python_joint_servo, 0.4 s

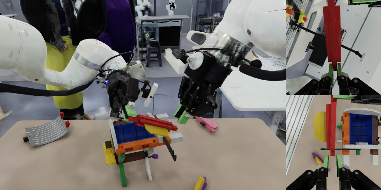R joints 79 -36 -42 -132 -3 121 -67, 375 -108 280, -3 47 -88, 95 30 12, 20. L joints -12 31 -16 -80 -53 52 8, 343 20 303, -95 -29 -12, 3 -46 89, 10. Camera -90 -28 567, 90 3 -44, 3 -100 -2
right.servo_j([1.376, -0.634, -0.726, -2.301, -0.044, 2.105, -1.170])
right.gripper.move(0.020)
left.servo_j([-0.209, 0.537, -0.277, -1.401, -0.931, 0.910, 0.141])
left.gripper.move(0.010)

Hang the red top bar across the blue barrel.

right.servo_j([1.306, -0.714, -0.727, -2.336, -0.081, 2.053, -1.205])
left.servo_j([-0.216, 0.433, -0.238, -1.445, -0.885, 0.997, 0.054])
left.gripper.move(0.000)
